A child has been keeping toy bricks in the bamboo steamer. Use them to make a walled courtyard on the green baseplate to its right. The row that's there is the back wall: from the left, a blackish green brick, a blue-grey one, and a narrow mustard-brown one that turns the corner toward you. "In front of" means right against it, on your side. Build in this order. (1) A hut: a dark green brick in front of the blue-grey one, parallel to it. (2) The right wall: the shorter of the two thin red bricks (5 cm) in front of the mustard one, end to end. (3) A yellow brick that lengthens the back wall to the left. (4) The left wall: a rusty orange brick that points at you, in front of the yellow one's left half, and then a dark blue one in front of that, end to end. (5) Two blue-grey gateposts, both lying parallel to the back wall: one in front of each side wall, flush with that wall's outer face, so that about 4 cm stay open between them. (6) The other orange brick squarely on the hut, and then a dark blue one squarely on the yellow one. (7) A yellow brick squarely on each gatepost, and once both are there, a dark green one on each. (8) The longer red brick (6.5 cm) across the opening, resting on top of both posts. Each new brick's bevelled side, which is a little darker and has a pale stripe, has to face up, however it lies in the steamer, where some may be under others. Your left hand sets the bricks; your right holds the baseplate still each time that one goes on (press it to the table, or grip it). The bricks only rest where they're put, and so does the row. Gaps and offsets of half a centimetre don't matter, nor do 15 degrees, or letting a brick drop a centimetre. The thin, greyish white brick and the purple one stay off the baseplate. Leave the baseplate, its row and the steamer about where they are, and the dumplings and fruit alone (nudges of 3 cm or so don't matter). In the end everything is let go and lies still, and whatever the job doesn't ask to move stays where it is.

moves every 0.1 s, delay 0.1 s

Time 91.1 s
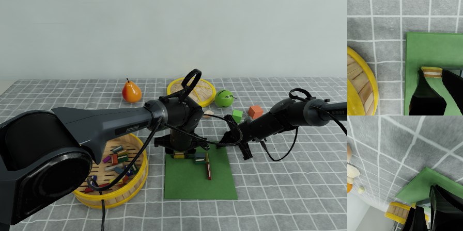C542 R538623350439579509530534411000 L506621342500599517600500500038

hold
L500500498
L500500498
hold
hold
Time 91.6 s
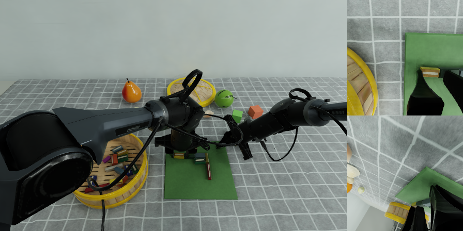C542 R538623350439579509530534411000 L506621342500599517600500500038

hold
L497489498500503500500
L494478498500505500500
L488469497499512500500
L483464497499518499500
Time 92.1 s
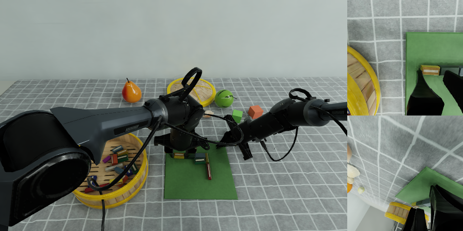C542 R538623350439579509530534411000 L506620341499599516600502498038

L478467497499523498500
L471473496499524499500
L466481494498524499500
L464486493498524499500
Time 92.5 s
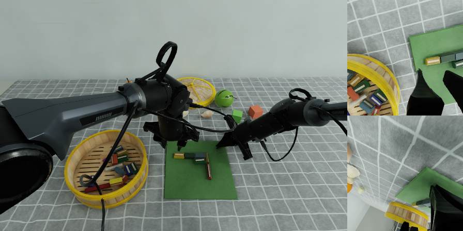C542 R538623350439579509530534411000 L499608341503599515596501472038

L464490493499525499500
L465493494501525498500
L466494496502525497500
L466495497502525496500
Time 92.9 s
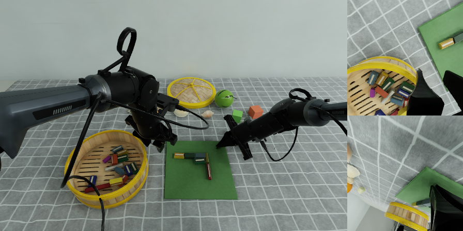C542 R538623350439579509530534411000 L487605338506599511585500448038

L465496497503525496500
L465497496503525496500
L466498496504525496500
L467499496504524496500
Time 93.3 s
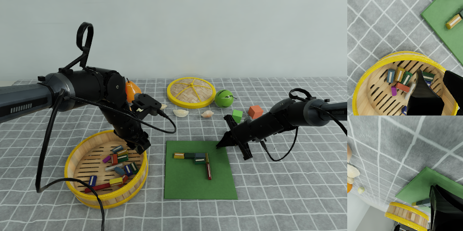C542 R538623350439579509530534411000 L475605337512599508568498426038

L478498498504516497500
L480499498504515497500
L481499499504513497500
L481500498504514496500
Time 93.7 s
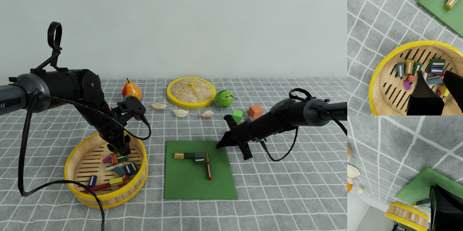C542 R538623350439579509530534411000 L466605335516598507551498414038

L486499499503510497500
L489501499503508497500
L491502499503507497500
L491503498503507497500
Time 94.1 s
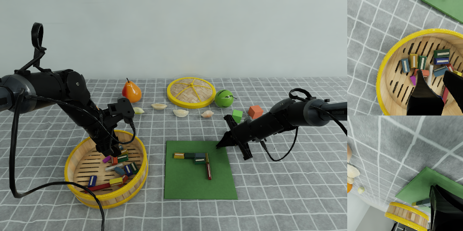C542 R538623350439579509530534411000 L461606335519598507540499408038

L491502499503506498500
L492502499503505498500
L492502499503505498500
L492502499503505498500
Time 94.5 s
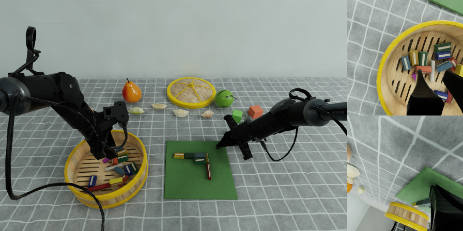C542 R538623350439579509530534411000 L459607335520598506533499406038

L494501500503503498500
L497499500502501498500
hold
hold
